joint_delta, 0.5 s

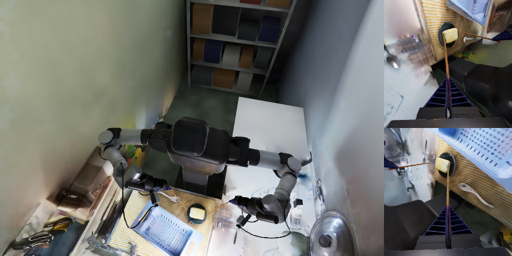R joints -29 -84 25 -135 -115 68 -63, 176 -128 216, -19 61 -77, 28 -72 -64, 6. L joints 16 71 24 -127 117 91 75, 161 235 221, -16 -65 -75, -13 -74 66, 7. Camera 563 111 1373, -59 -15 -79, -25 97 0

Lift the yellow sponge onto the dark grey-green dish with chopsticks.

R822420309514397372189494 L544514550490493461496493
